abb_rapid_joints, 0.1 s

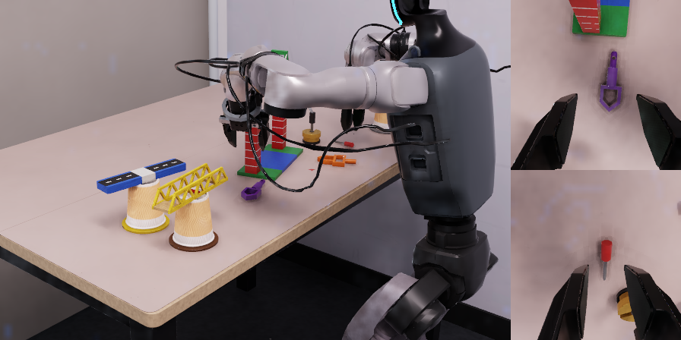R joints -59 -67 45 13 -26 -62 71, 266 -217 49, 6 -1 -100, 20 98 0, 30. L joints -88 83 -70 -13 -48 50 -52, 284 147 106, 18 -41 -89, -94 -34 -3, 51. Camera -489 1169 564, 55 -75 -37, -80 -60 1
T_ROB_R: MoveAbsJ [-59.0,-67.1,44.7,13.0,-26.4,-61.7,71.0], vmax, fine, tool0;
T_ROB_R: g_MoveTo 30.1;
T_ROB_L: MoveAbsJ [-87.7,83.5,-69.9,-12.8,-48.3,49.9,-52.3], vmax, fine, tool0;
T_ROB_L: g_MoveTo 51.4;

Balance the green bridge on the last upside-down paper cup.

T_ROB_R: g_MoveTo 31.1;
T_ROB_L: MoveAbsJ [-94.0,83.9,-63.9,-11.6,-55.3,53.1,-55.1], vmax, fine, tool0;
T_ROB_L: g_MoveTo 57.6;
